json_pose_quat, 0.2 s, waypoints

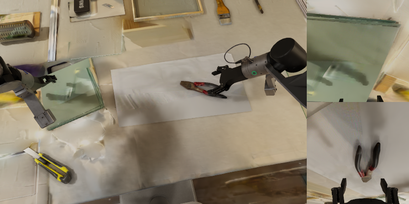R 446 -273 57, 25 48 -84, -88 47 1, 70. L 542 343 51, 37 10 -92, -36 93 -5, 70. Camera 155 -11 700, 37 -5 -93, -17 -99 -1
{"right": {"position": [0.446, -0.273, 0.057], "rotation": [0.240, -0.493, 0.823, 0.150], "gripper": 0.070}, "left": {"position": [0.542, 0.343, 0.051], "rotation": [0.194, -0.186, 0.963, 0.012], "gripper": 0.070}}

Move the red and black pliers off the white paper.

{"right": {"position": [0.435, -0.274, 0.053], "rotation": [0.240, -0.509, 0.813, 0.151]}, "left": {"position": [0.537, 0.345, 0.046], "rotation": [0.193, -0.182, 0.964, 0.013]}}
